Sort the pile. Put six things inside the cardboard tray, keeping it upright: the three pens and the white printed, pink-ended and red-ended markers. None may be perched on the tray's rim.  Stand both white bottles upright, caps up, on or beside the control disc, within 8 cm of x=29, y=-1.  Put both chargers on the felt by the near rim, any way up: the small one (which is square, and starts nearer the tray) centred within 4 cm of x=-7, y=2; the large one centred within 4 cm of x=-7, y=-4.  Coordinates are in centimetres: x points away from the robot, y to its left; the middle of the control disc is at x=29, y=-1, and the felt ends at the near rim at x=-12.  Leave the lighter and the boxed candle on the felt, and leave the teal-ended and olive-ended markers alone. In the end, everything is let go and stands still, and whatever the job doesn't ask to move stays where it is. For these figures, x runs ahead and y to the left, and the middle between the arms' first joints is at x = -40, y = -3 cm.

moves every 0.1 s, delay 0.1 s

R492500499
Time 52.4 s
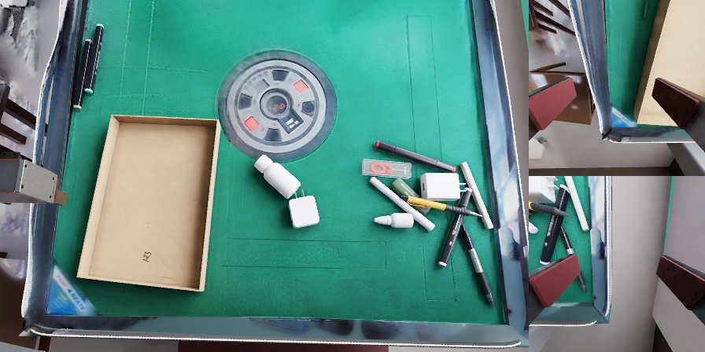C576 R615665258500597525600501496084e629650184 L402661283500600500600500497084e393638222

R483500499
R469501497504492500500
R458502496508486501500
R456505494511482501500
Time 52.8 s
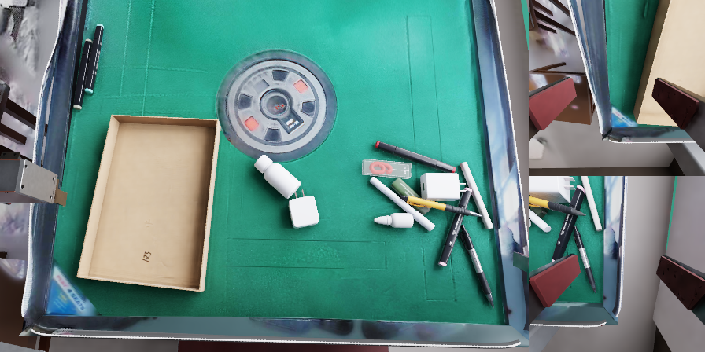C576 R604666257497595530600501505084e626652180 L402661283500600500600500497084e393638222

R457507494512480501500
R472510496507487501460
R484512497503493500460e507501482
R492507499502497500462e507499492
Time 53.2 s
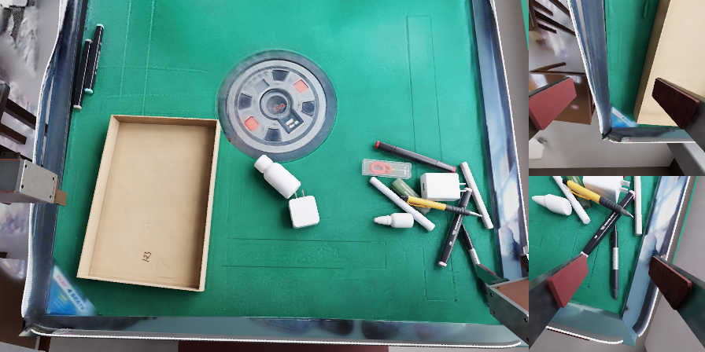C576 R592669256490591540597500523057e624654171 L402661283500600500600500497084e393638222

R497502499501498500479
R498500499500499500491
R498500500
R498500500
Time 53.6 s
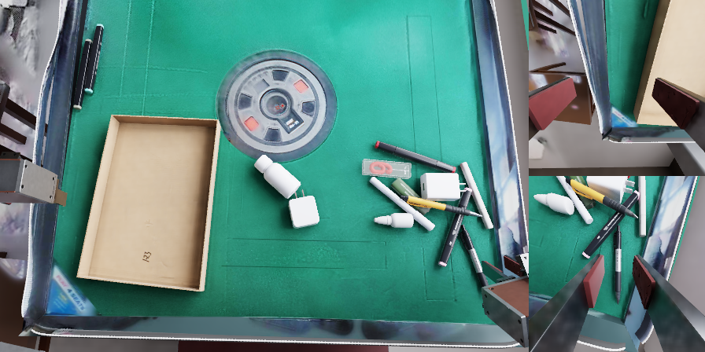C576 R591670256490591541597500524029e626654169 L402661283500600500600500497084e393638222

R498500500
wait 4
R501505500501499500500
R502510500503499501500
R502519500508500502500
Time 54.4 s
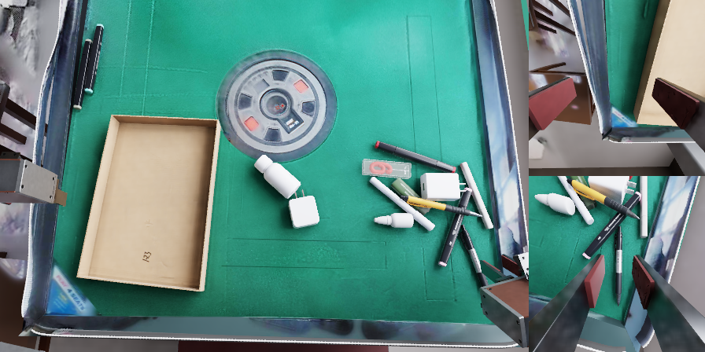C576 R591671256489590542597500525029e626653166 L402661283500600500600500497084e393638222

R502527500512500503500
R501527498507500502500
R501527496
R500518499
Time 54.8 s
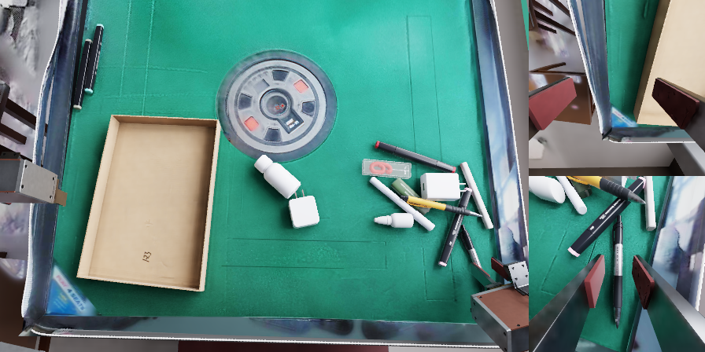C576 R591681256486584552597500525029e630652148 L402661283500600500600500497084e393638222

R500511499
R500505500500500500471
R501502500500500500471
R501501500500500500488
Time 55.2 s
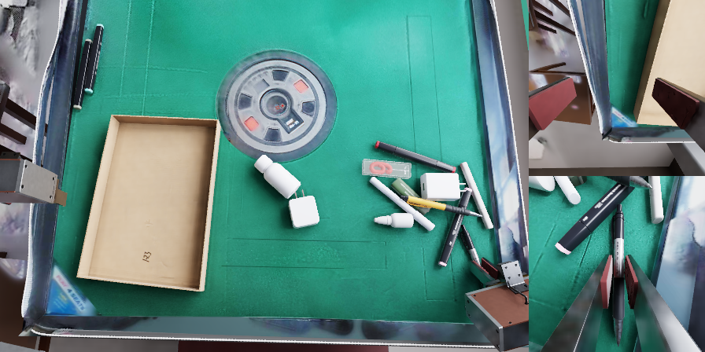C576 R591685256486584552597500525012e629652146 L402661283500600500600500497084e393638222

R500500500500500500488
R500500500500500500488
hold
R500492500
R499484500
R486473500500499500490
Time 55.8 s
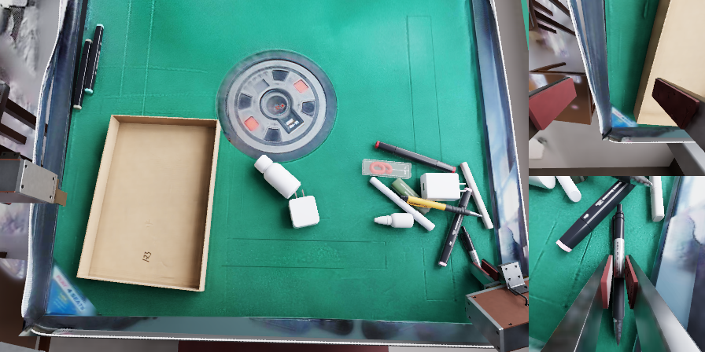C576 R592683255487585552597500526012e628652148 L402661283500600500600500497084e393638222

R472464501501498500490
R452470502501493500490
R438480501500490501490
R432488501500488501490
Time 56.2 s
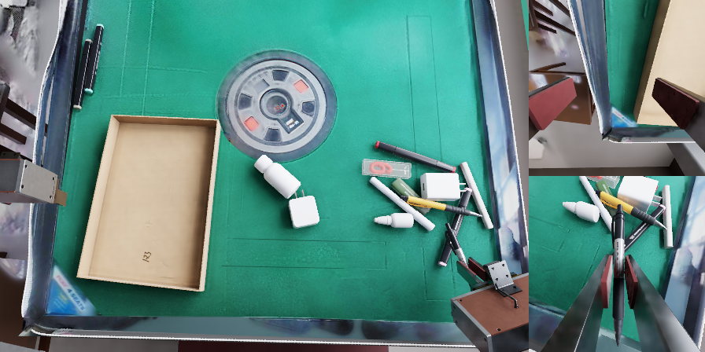C576 R577672256483584551595500532012e621655158 L402661283500600500600500497084e393638222

R431493501500486500490
R431496501500486500490
R430498501501486500490
R432499500501486501490
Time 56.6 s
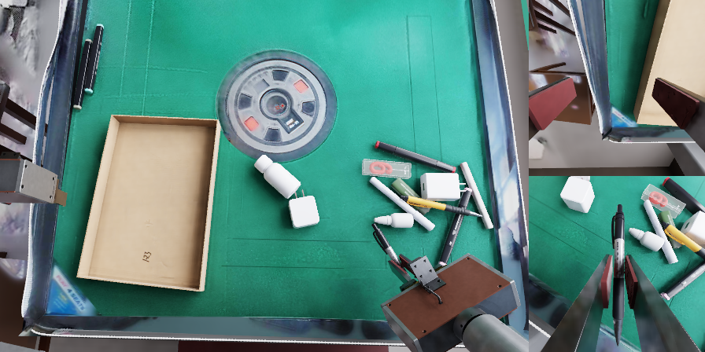C576 R544670256472584545585500553012e604656172 L402661283500600500600500497084e393638222

R431498500500486501490
R432498501500487500490
R432498501501486500490
R431498500500486500490
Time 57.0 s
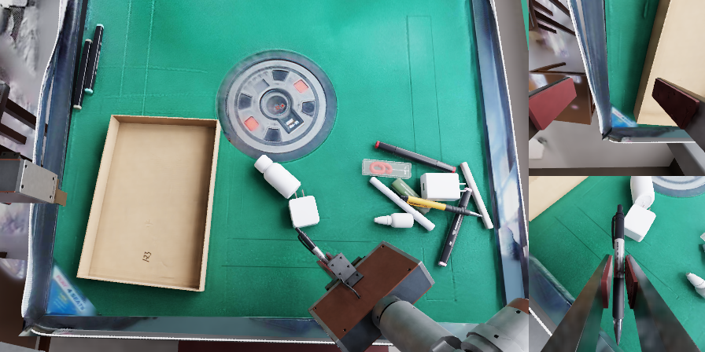C576 R515670257462584539572500569012e589654181 L402661283500600500600500497084e393638222

R432498500500486500490
R432497500501486501490
R432498500500487501490
R431499500500486500490e471478535
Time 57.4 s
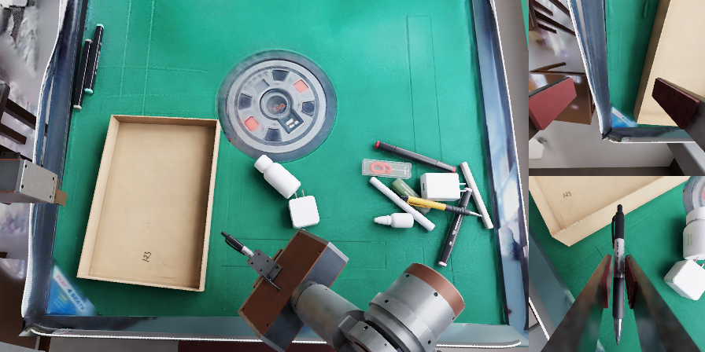C576 R486670258455584530557501582012e574647192 L402661283500600500600500497084e393638222

R432499500500486500490e473475538
R433503501501488500490
R434506500501490501490
R447515499500494501490
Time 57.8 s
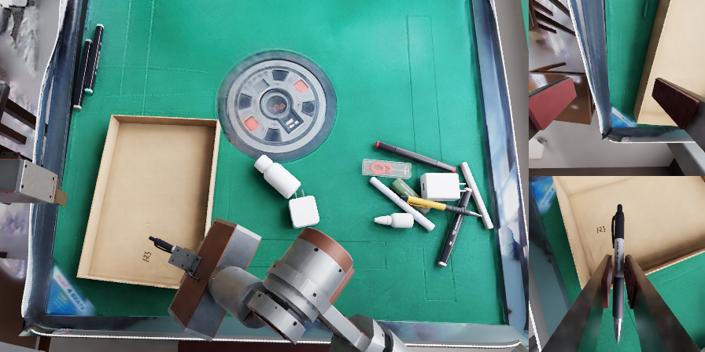C576 R460671259451584522542500591012e563639203 L402661283500600500600500497084e393638222

R462521499e496477537
R482523501e505486529
R498521504
R500514501
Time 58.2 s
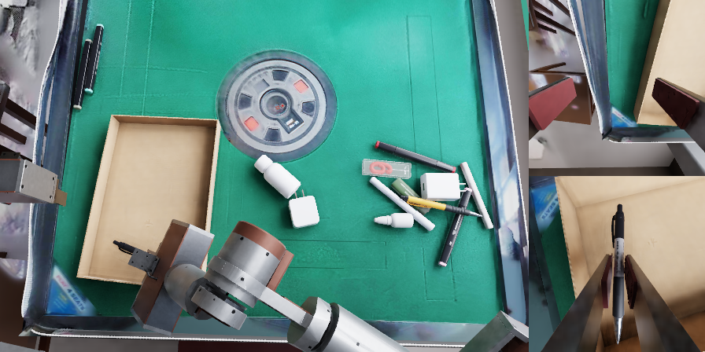C576 R446679259449583521538500592012e559631212 L402661283500600500600500497084e393638222

R500510499
R500505500500500500514
R500502500500500500508
hold
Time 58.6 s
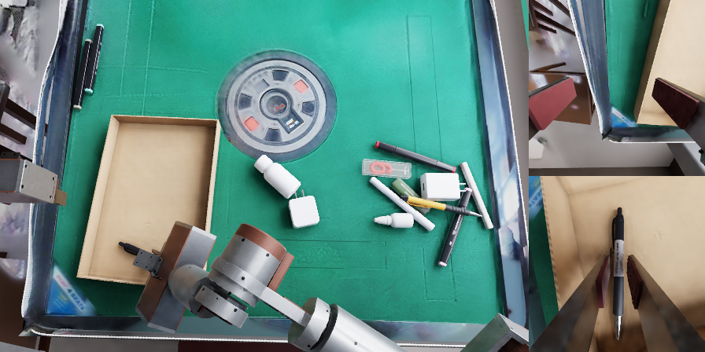C576 R446683259449584521538500592022e559632211 L402661283500600500600500497084e393638222

hold
hold
hold
R500493500
R500486500
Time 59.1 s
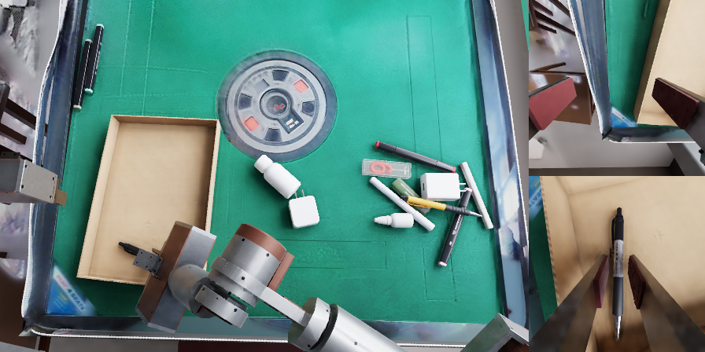C576 R447683258450584521538500592020e560632211 L402661283500600500600500497084e393638222

R511479504500502499500
R523473508499505499500
R539478515497514498500
R551485519496522496500e523504512
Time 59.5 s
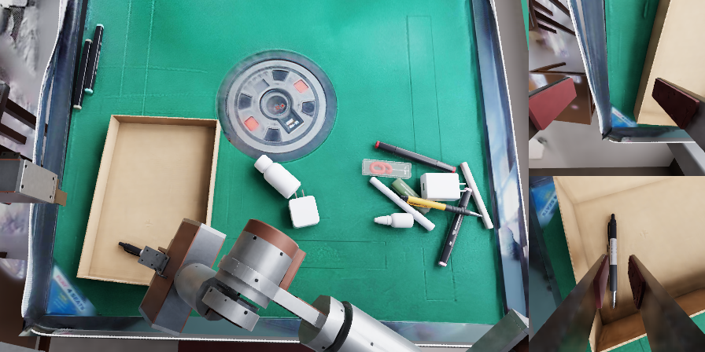C576 R456673261453585523548502588020e564633214 L402661283500600500600500497084e393638222

R557492521496526495522e524504511
R559495522496527495522
R559499521495527495531
R561500521495528495523
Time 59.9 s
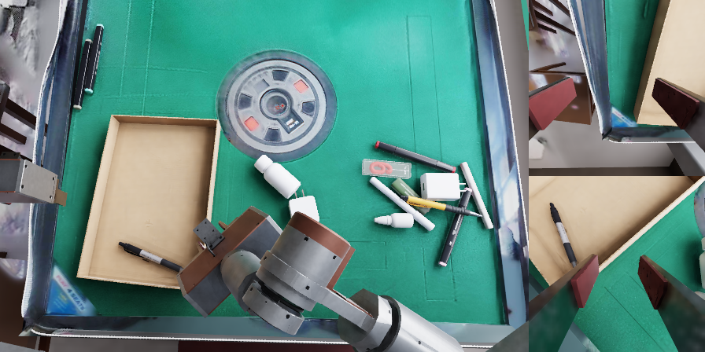C576 R481670270471590533579503561057e572634217 L402661283500600500600500497084e393638222

R558501520495527496508
R558501520495526496500
R550500517497520496500e517498511
R542500515498515497500e519497512
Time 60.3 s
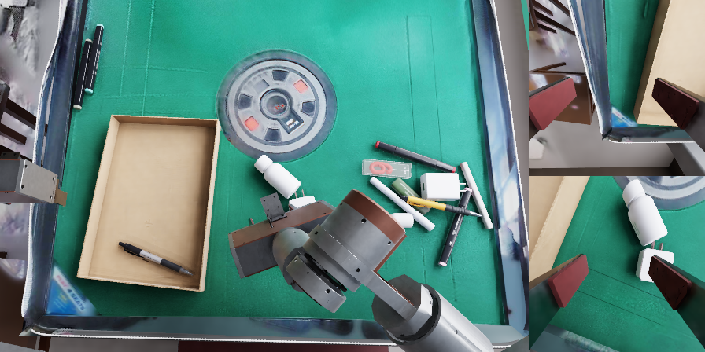C576 R505671277489594534596502527066e578636218 L402661283500600500600500497084e393638222

R529500511499508498500
R519500507
R509500503
R503500501
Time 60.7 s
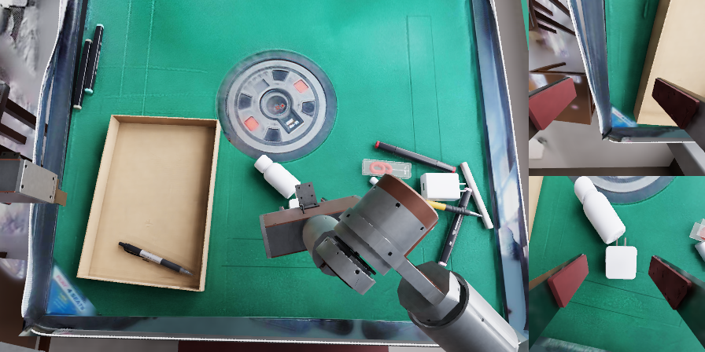C576 R514671280494594534598500520066e583636220 L402661283500600500600500497084e393638222

hold
hold
R500504501
R500508502
R499517502
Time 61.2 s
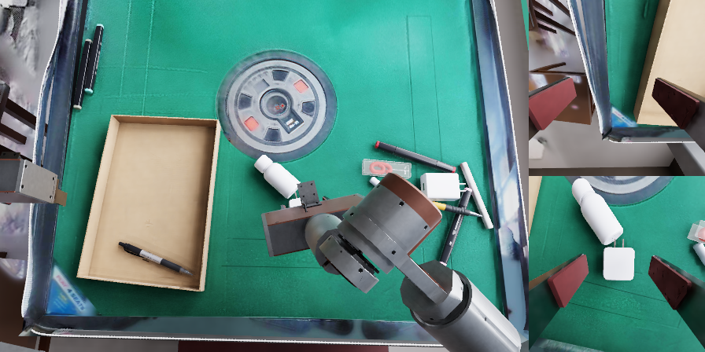C576 R514671281493594534598500520066e584636220 L402661283500600500600500497084e393638222

R500525502500501500500
R501524500
R501519499
R500512500
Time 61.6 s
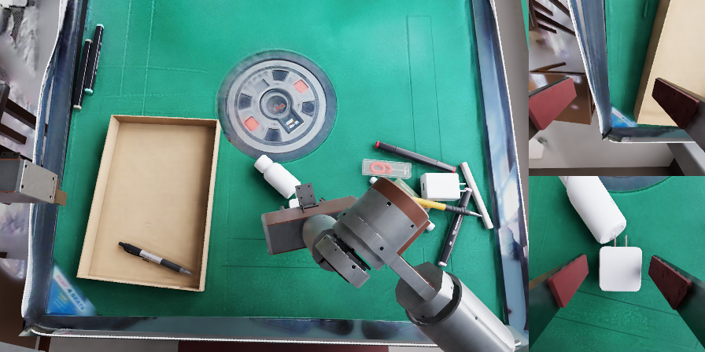C576 R514680281493594534598500520066e585638218 L402661283500600500600500497084e393638222

R500508500e505499503
R500504500500500500460e505498505
R501502501500500500460
R500501501500500500460
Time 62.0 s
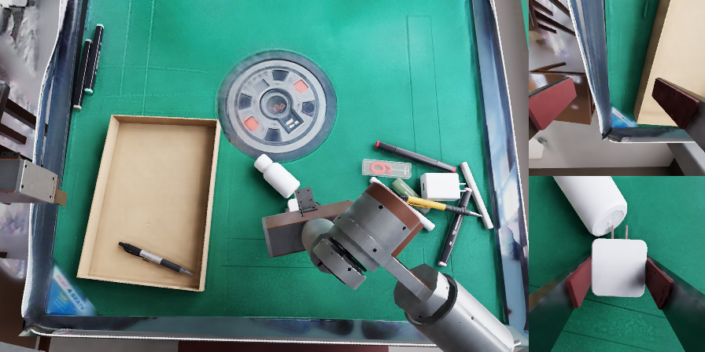C576 R514684281493594534598500520048e586638217 L402661283500600500600500497084e393638222

R500500500500500500460
R500500500500500500460
hold
R500492500
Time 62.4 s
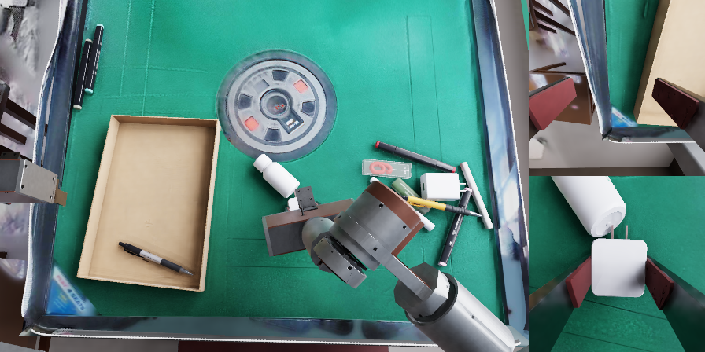C576 R514684281493594534598500520048e586638218 L402661283500600500600500497084e393638222

R499483499
R489479485
R480477471
R470485457
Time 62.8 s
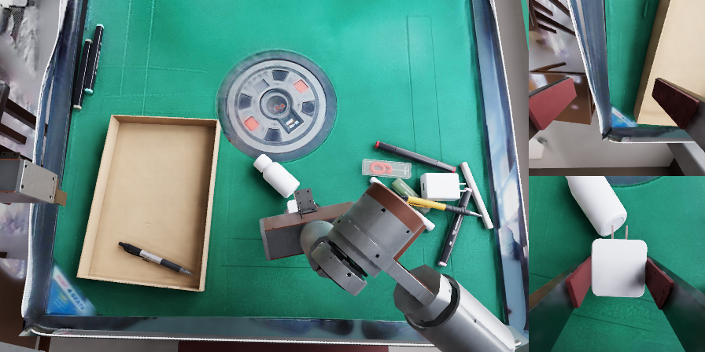C576 R510676275494594533598500519048e582638217 L402661283500600500600500497084e393638222

R462493447
R462501446
R467505452
R478508468e487502489
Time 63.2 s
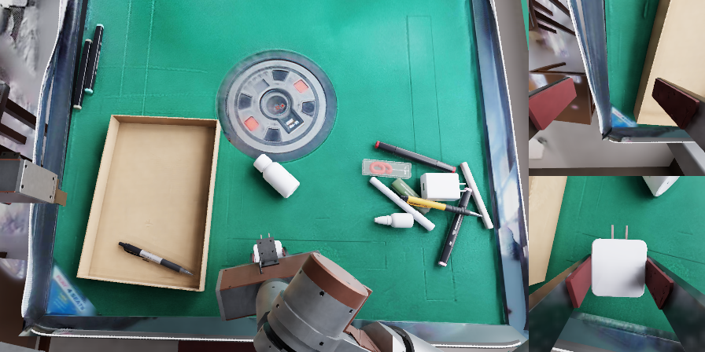C576 R495675255494594534598500519048e572639211 L402661283500600500600500497084e393638222

R487510483e496501495
R495506494
R499501498
hold
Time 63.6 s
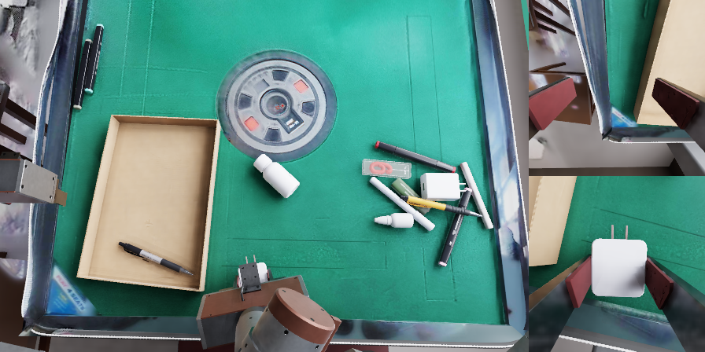C576 R492678250494594533598500520048e569639208 L402661283500600500600500497084e393638222

hold
R500504499
R500507500
R500510500
R500512500
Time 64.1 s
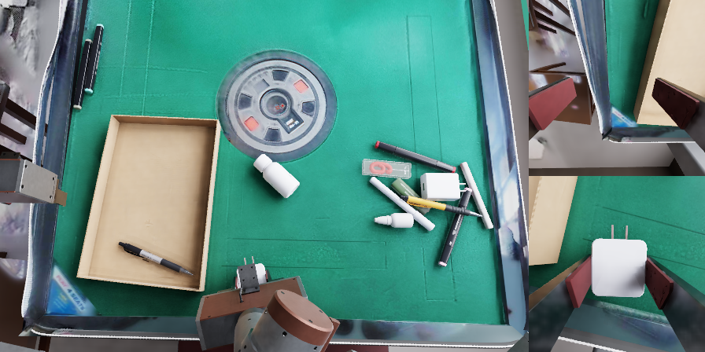C576 R491679250493594534598500520048e569640207 L402661283500600500600500497084e393638222

R500510499
R500506500
R500503500500500500514
R500502500500500500513
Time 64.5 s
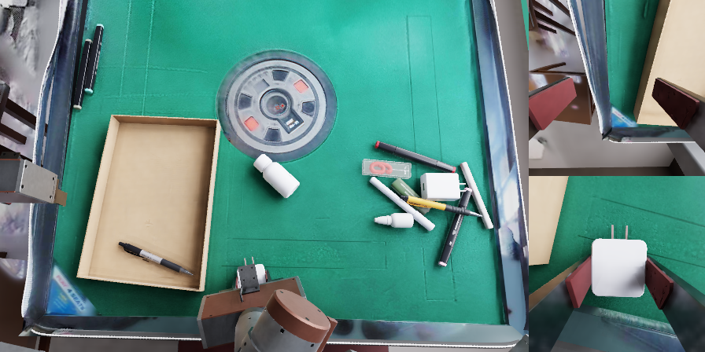C576 R491682250493594534598500520049e570640206 L402661283500600500600500497084e393638222

R500501500500500500509
hold
hold
hold
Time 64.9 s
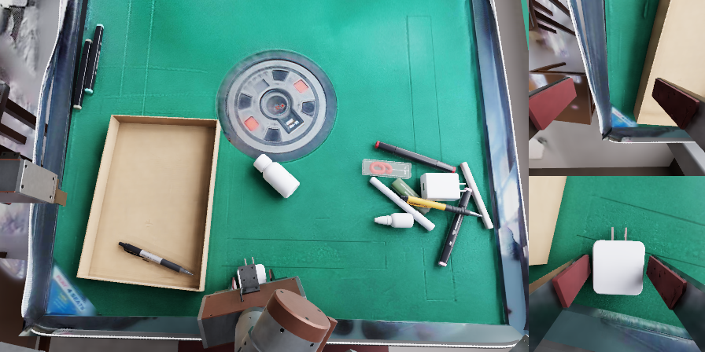C576 R491683250493594534598500520061e570640206 L402661283500600500600500497084e393638222

R500492500
R500485500
R503482502
R505481504
R519486515500498501500
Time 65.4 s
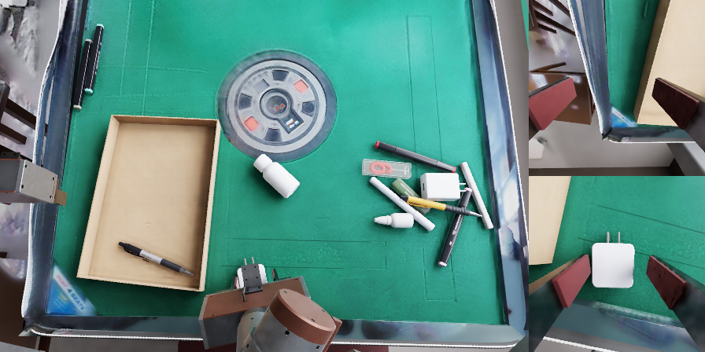C576 R493677250494594533598499519061e573640209 L402661283500600500600500497084e393638222

R533489526500495501500
R545494534501488500487
R552496539502481501487
R554499540501480501483
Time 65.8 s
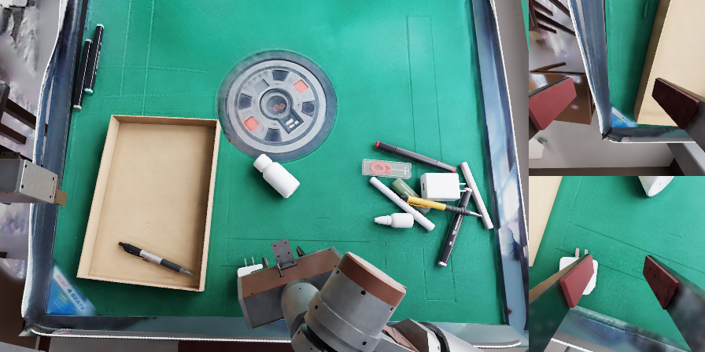C576 R507674261488594533594500534051e585639215 L402661283500600500600500497084e393638222

R555500541501480501487
R556501542502480502488
R555500541502480502492
R555500541501480501500
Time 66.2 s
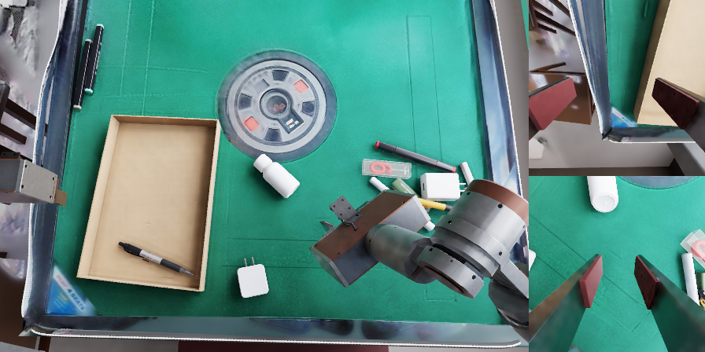C576 R533674279474592528575501566032e616636221 L402661283500600500600500497084e393638222

R554500540501480501500
R555499541501480502500
R553499539501480502500
R547499535501485501500e519488504
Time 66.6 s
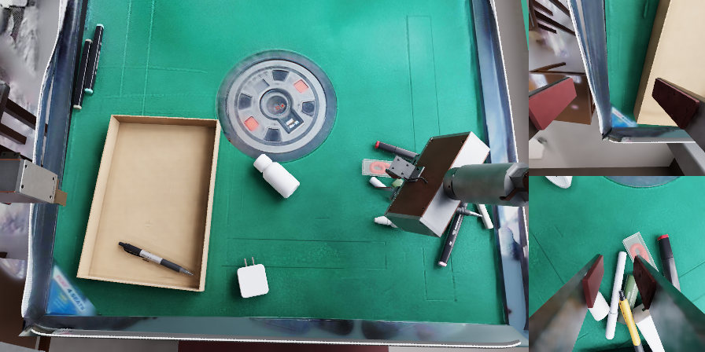C576 R556674295464591519549501587031e634629223 L402661283500600500600500497084e393638222

R543498532501490501500e510491504
R529499521500495501500
R518499513
R508500506
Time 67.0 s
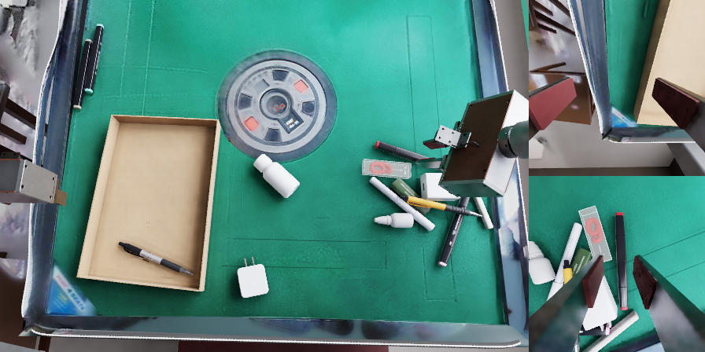C576 R570674305462591517541500591031e639625225 L402661283500600500600500497084e393638222

R501500502
hold
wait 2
R501503500500498500500
R503507499
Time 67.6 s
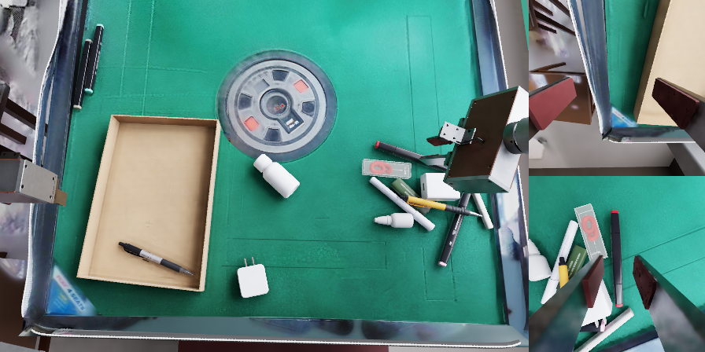C576 R570674306462591516540501592031e640625225 L402661283500600500600500497084e393638222

R503514499500497500500
R502521500500495500500
R500521500
R499517499e492510493
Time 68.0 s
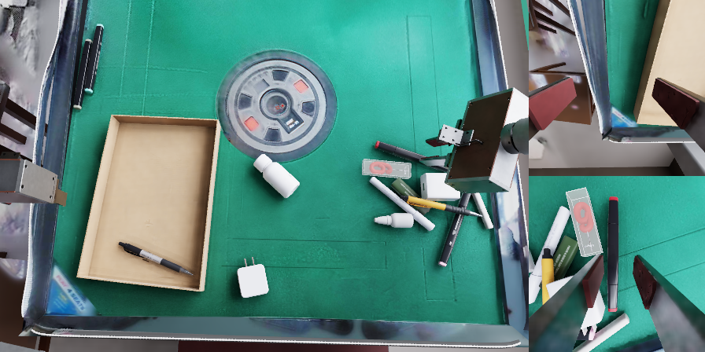C576 R572680306461591515536500593031e639626224 L402661283500600500600500497084e393638222

R500512499e493509494
R500508499
R500504500500500500469
R499501501500500500469
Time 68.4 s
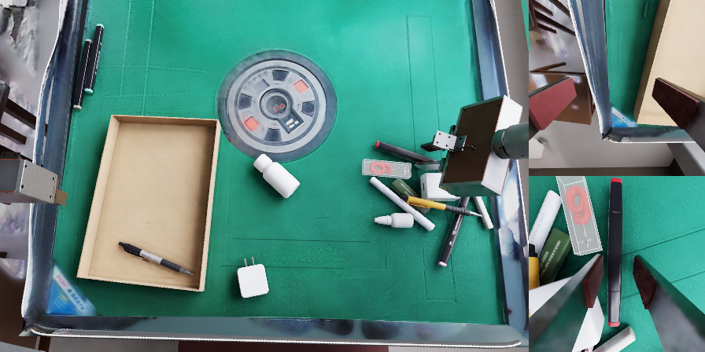C576 R571684306461591514535500594015e637628223 L402661283500600500600500497084e393638222

R500501500500500500486
R500501500500500500486
R500500500500500500486
hold
R500492500
R500484500
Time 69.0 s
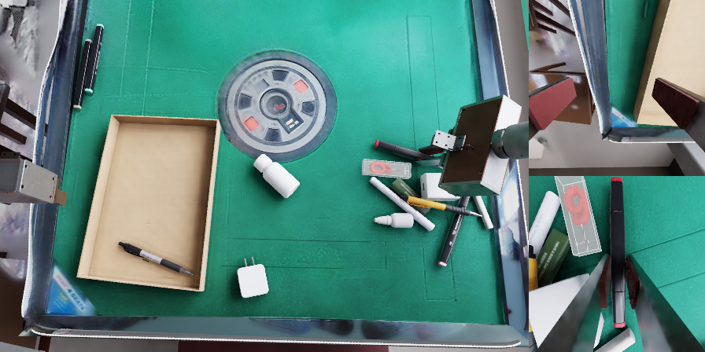C576 R571684305461591514535501594014e637628224 L402661283500600500600500497084e393638222

R491469497
R482456494
R464459488501500501490
R448467482e470505507
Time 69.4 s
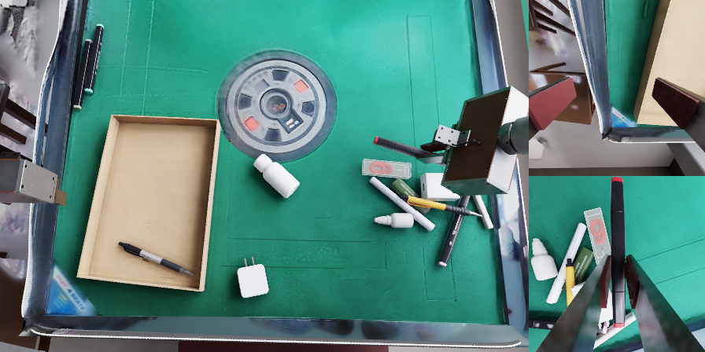C576 R563668303460590515536501593014e634626226 L402661283500600500600500497084e393638222

R441481479501500501490e460510504
R437490478
R435496476500500502490
R435498476
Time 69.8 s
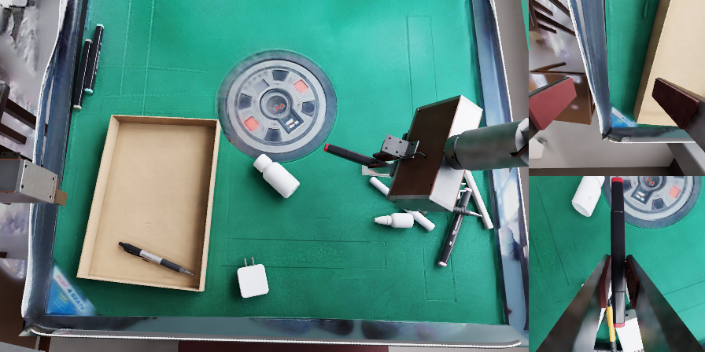C576 R540663296459590516537500593014e621628229 L402661283500600500600500497084e393638222

R436500477501500501490
R434500476501499502490e450509493
R434500476e448508491
R434499476500500502490
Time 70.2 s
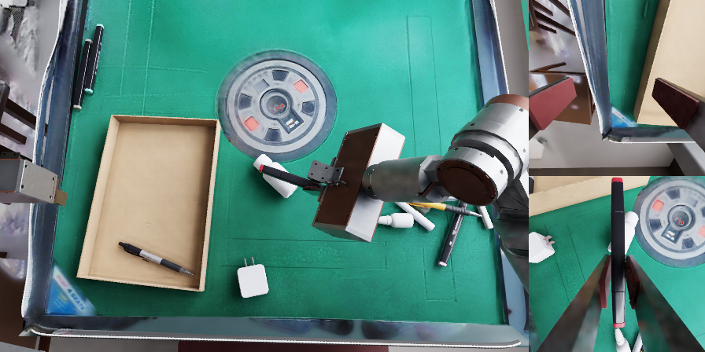C576 R513663287457589517537500593014e602631228 L402661283500600500600500497084e393638222

R434499476
R436499476501500501490
R436501476
R434502476501500502490
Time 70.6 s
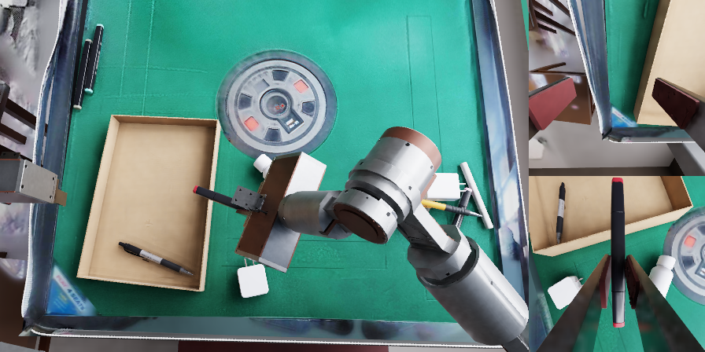C576 R482663276456588517538501593014e579630225 L402661283500600500600500497084e393638222

R436508476
R437515476
R449526480500500501490
R461535484
